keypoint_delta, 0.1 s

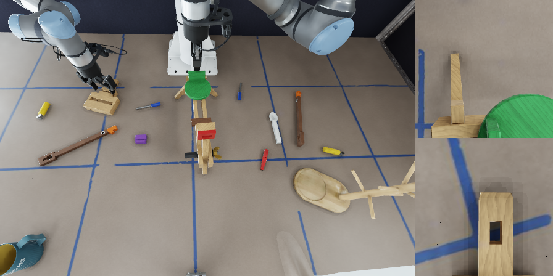R -440 660 531, 0 100 0, 97 0 -24, 83. L -15 456 493, 1 100 0, 6 0 -100, 22. Camera 703, 4 91 41, 100 -5 0

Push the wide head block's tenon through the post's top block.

R500503502495500501503501499 L500500500500500504500500495
